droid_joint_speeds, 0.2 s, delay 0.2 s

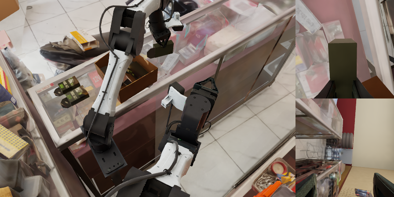R joints 32 74 27 37 0 -90, 334 62 392, 83 52 -18, 16 10 98, 63. L joints 38 149 135 -70 12 48, 438 440 225, 22 -10 -97, -20 -98 6, 21. Camera -33 -198 957, 29 48 -83, 85 -52 0

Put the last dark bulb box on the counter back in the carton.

[0.00, 0.00, 0.00, 0.00, 0.00, 0.00, 0.34, 0.01, 0.06, 0.14, -0.09, 0.02, 0.02, 0.84]
